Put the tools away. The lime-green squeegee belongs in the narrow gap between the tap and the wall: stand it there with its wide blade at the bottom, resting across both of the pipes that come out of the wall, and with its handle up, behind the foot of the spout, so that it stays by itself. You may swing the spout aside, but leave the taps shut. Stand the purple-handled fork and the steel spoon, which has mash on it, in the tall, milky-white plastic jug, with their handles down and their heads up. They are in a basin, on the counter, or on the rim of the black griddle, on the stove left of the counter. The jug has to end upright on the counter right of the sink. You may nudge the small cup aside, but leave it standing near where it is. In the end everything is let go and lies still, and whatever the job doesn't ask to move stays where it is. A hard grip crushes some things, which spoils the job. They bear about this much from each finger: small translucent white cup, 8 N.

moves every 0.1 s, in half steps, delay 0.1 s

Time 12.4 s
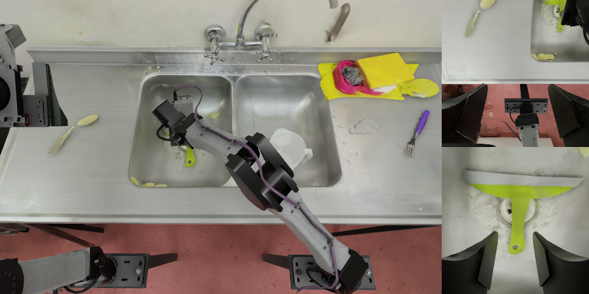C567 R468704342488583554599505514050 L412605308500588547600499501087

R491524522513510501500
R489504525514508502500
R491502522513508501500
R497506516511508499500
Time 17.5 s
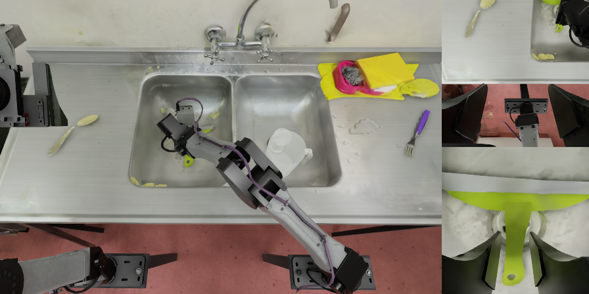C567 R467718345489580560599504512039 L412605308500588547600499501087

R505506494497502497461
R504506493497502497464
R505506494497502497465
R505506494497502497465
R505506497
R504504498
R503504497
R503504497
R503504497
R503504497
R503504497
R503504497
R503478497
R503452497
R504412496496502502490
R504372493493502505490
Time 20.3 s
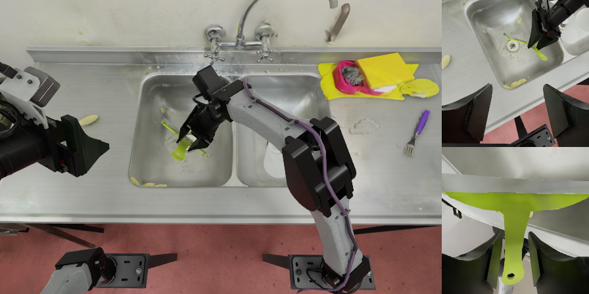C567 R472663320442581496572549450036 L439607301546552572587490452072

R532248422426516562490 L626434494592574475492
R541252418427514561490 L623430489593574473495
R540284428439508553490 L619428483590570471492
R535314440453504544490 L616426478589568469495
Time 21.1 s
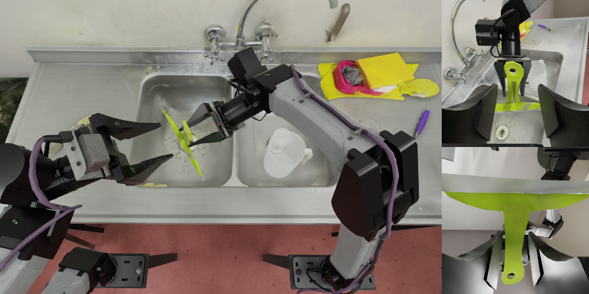C567 R479626308417547471546531417036 L476601297592492538539523411058

R512426481505498515490 L524460500525502490500
R510426482508498515490 L507468501518496492500
R510432485509500514490 L499476504511494494500
R508446488509500511490 L497484506507494495500
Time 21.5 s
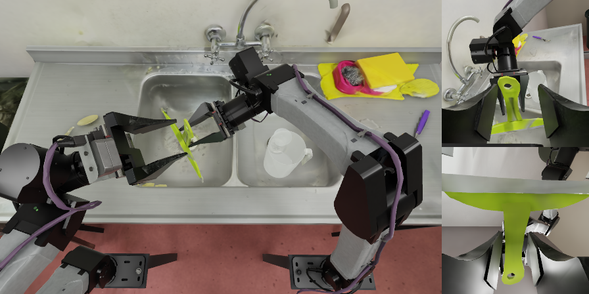C567 R480622306415543470546531417036 L481598297594486532534530411058

R505470494506500505490 L497488503505496497500
R500494500 L497488503505496497500
R499510504 L497490503505496497500
R499510504 L499494501
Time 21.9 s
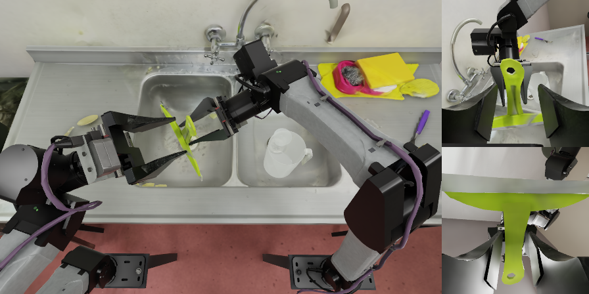C567 R481615305413541471544536418036 L481597297593485532536532412058

R499510504
R499510504
R499510504
R499510504
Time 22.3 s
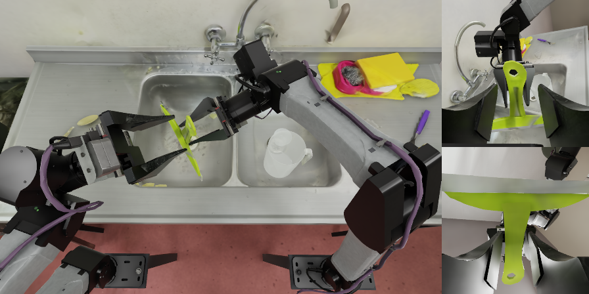C567 R481615305413541471544536418036 L481597298593484533537533413058

R499510504
R499510504
R499510504
R499510504
R497508503
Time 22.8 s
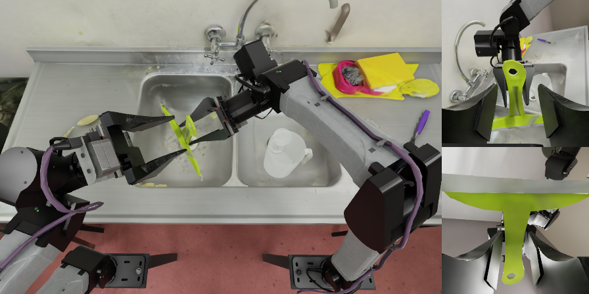C567 R481615305413541471544536418036 L481597298593483533537533413058

R497508503
R499504501
hold
hold
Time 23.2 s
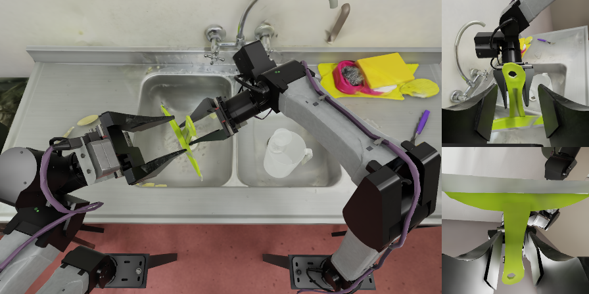C567 R481616305414541471544535418036 L481597298593483533537533413058

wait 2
L507502507499502499500
L515502513
L525504523
L531506528
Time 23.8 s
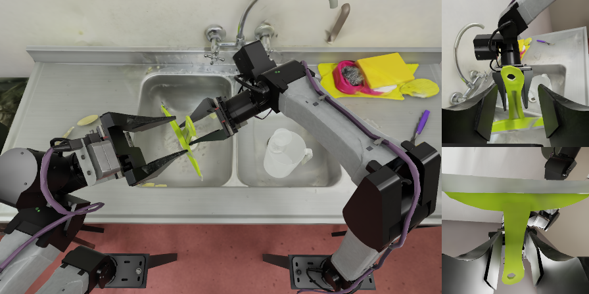C567 R481617305414542471544535418036 L482596297593483532536533413058

L527504530
L519492527
L508478521507496495500
L504474517508496497500
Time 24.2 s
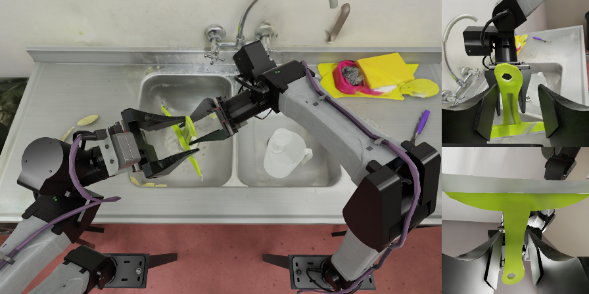C567 R481617305414542471544535418036 L486601300594486532535529411058

L502476513508498497500
L501476511507498498500
L502476510507498498500
L502478510507498498494
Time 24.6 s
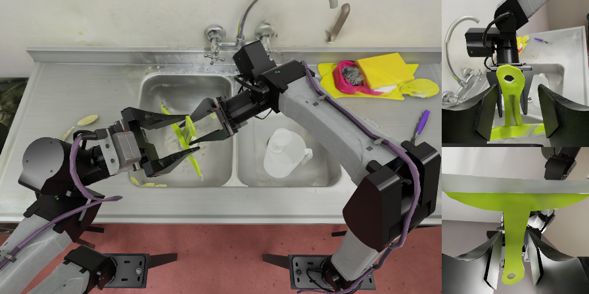C567 R481617305414542471544535418036 L487601301593485532535529411058

L502480510505498497494
L502484507
L502490504
L500494500
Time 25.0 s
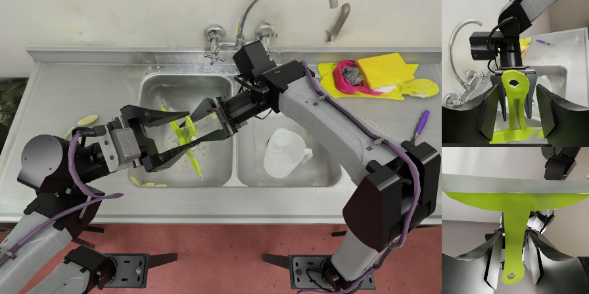C567 R481617305414542471544535418036 L487599302593483533536531412053

L500496500
L500500500500500500494
L500500500499500501494
hold
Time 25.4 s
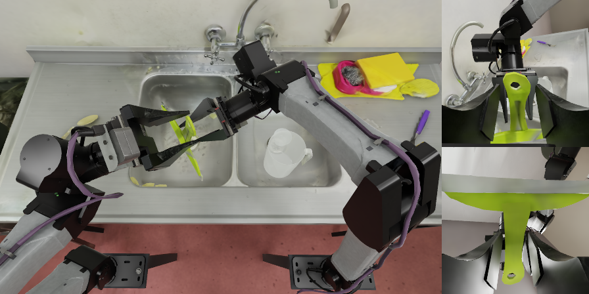C567 R481617305414542471544535418036 L487598302593483533537531412049

hold
L500506500
L500508500
L500508500499500501460
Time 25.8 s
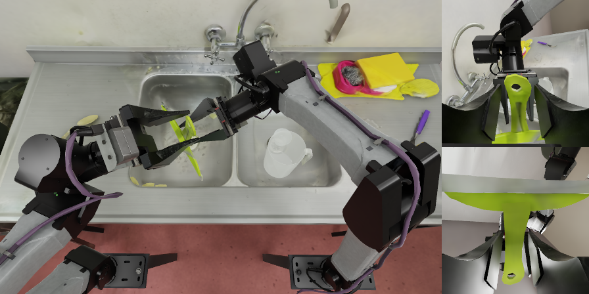C567 R481617305414542471544535418036 L487597302593482532537532413047

L500508500499500501460
L499506501499500501466
L499506501499500501466
L499506501499500501466
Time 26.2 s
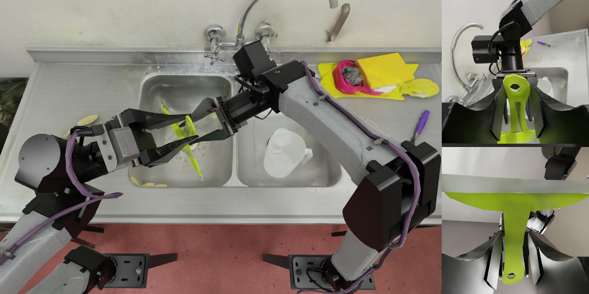C567 R481617305414542471544535417036 L487597302593482532536532412036

L499506501
L499506501
L500506500
L500506500
L500506500
L500506500
L501506499
L501506499
L500506500
L500504500
L500506500
L501504499
L500504500
L500504500
L500504500
L501504499
L501504499
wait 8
R500498500499500501519
R500498500499500501519
R500498500499500501517
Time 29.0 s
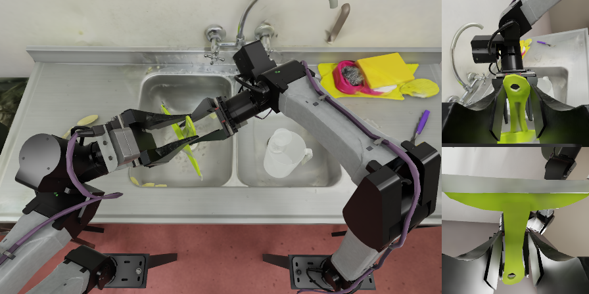C567 R481617305414542471544535418045 L487598302593484532536531412036

L499492499
L500484497507500495490
L500482497507500495490
L500482497507500495490
L499482499507500495490
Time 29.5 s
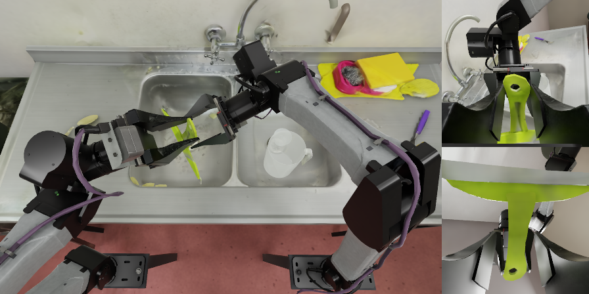C567 R481616305414541471544536418054 L487600302593486533535529411036

L499484499507500495490
R525492509 L499488499
R549482517 L500492497
R594482527506502490500
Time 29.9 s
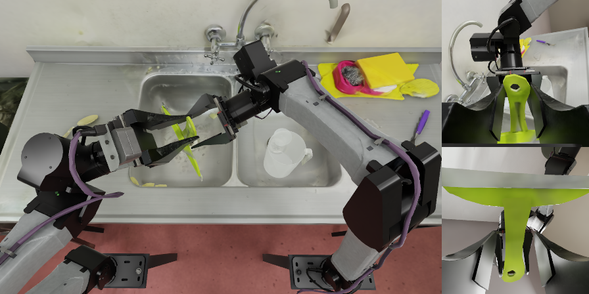C567 R482616305413541471544536418054 L487598302593483532536532412036

R626496532512502481500
R657534522519500461500 L475500501
R673568510525500442500 L449500503497498500490
R683586500529498429500 L433498551497482492490
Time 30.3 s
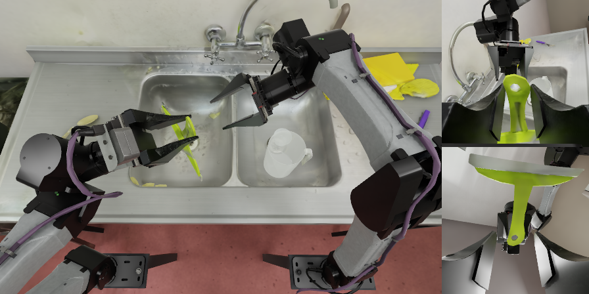C567 R501611314414548482541543419054 L485598302593483532536531412036

R688588496534496423500 L433490590498468485490
R694578496540494423495 L441488635496454478490
R698566494544494421495 L441488665494442473490
R701560491544494421494 L435474684495432469490
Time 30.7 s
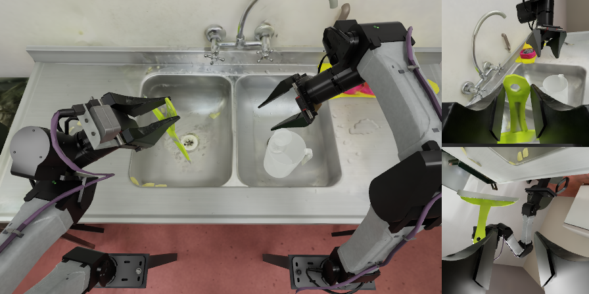C567 R528623319433574496550541424051 L476601316586480547550525417036

R702564493542496420500 L427444690505426467490
R703568504544496418500 L419428693511422467490
R705570517546496418500 L415436695508420467490
R708566525548498417500 L412448692504420466490
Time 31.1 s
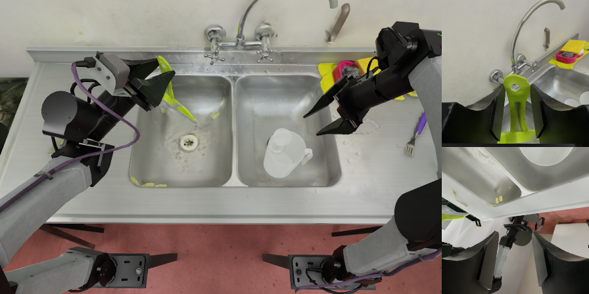C567 R557631319460590514561538430047 L469602345565475572576513436036

R710560532550498416500 L410456691501420466490
R713554537550498416495 L421460682500426467490
R715548542552500415495 L431466674500430470490
R719544546553500413495 L457480657497444476490
